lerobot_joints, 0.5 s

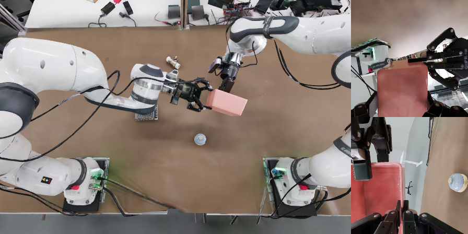R joints 1 42 28 -97 33 75 -62, 312 -165 214, -94 29 -17, 22 15 -96, 4. L joints -16 20 -38 -121 -105 134 -22, 291 -112 269, -26 -93 -25, 92 -32 25, 71. Camera -12 36 938, 32 2 -95, 0 -100 -2
{"right_j1.pos": 0.8, "right_j2.pos": 42.1, "right_j3.pos": 28.3, "right_j4.pos": -96.9, "right_j5.pos": 32.8, "right_j6.pos": 74.6, "right_j7.pos": -61.6, "right_grip.pos": 4, "left_j1.pos": -15.8, "left_j2.pos": 20.2, "left_j3.pos": -37.6, "left_j4.pos": -120.9, "left_j5.pos": -104.7, "left_j6.pos": 133.9, "left_j7.pos": -21.8, "left_grip.pos": 83}

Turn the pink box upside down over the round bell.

{"right_j1.pos": 1.5, "right_j2.pos": 56.3, "right_j3.pos": 29.6, "right_j4.pos": -87.1, "right_j5.pos": 35.2, "right_j6.pos": 64.3, "right_j7.pos": -59.4, "right_grip.pos": 0, "left_j1.pos": -14.5, "left_j2.pos": 20.0, "left_j3.pos": -38.3, "left_j4.pos": -121.4, "left_j5.pos": -105.8, "left_j6.pos": 132.5, "left_j7.pos": -35.9, "left_grip.pos": 36}
